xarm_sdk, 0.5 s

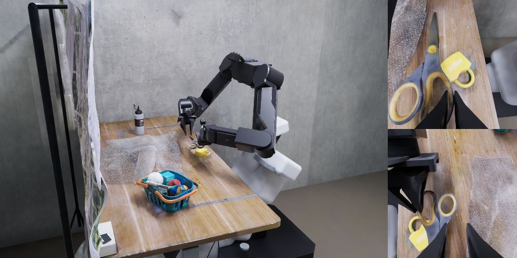R 367 11 151, 10 61 -79, 99 -16 0, 26. L 298 57 97, -6 -69 -72, -100 8 2, 8. Camera 947 1686 824, -32 -88 -34, -94 34 0
right.set_servo_cartesian([366.8, 10.6, 151.3, -179.9, -38.2, 80.6])
right.set_gripper_position(220)
left.set_servo_cartesian([297.7, 57.4, 97.5, 178.8, -44.2, -93.6])
left.set_gripper_position(72)

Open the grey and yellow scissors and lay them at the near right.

right.set_servo_cartesian([366.6, 10.5, 151.1, -179.9, -38.2, 80.6])
right.set_gripper_position(222)
left.set_servo_cartesian([297.0, 52.1, 103.0, 179.5, -44.8, -94.7])
left.set_gripper_position(0)
